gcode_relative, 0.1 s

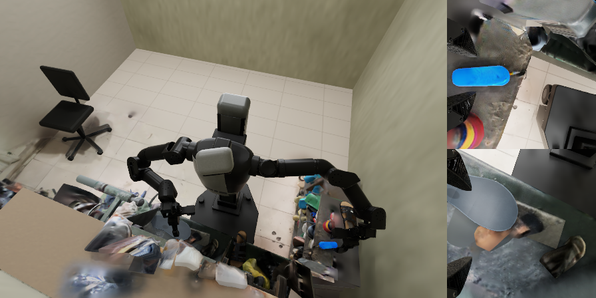R 286 -201 160, 11 9 -99, 92 36 14, 92. L 144 688 191, 6 -23 -97, -97 -24 0, 52. Camera 607 169 1533, -57 -16 -81, -26 96 0

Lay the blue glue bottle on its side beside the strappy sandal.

T2 G91 G1 X-0.6 Y-0.8 Z-7.0 A0.0 B0.0 C0.2 S51.7
